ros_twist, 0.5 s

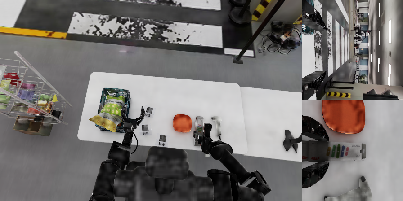R 362 -299 52, 50 -2 -87, -4 -100 0, 53. L 465 187 302, 100 -7 -2, -7 -100 0, 97. Camera 36 59 1457, 37 2 -93, 8 -100 1

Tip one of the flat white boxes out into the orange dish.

right_twist: {linear: {x: -0.020, y: 0.044, z: 0.063}, angular: {x: -0.01, y: -0.01, z: -0.04}}
right_gripper: {position: 0.042}
left_twist: {linear: {x: 0.000, y: 0.000, z: 0.000}, angular: {x: 0.00, y: 0.00, z: 0.00}}
left_gripper: {position: 0.097}
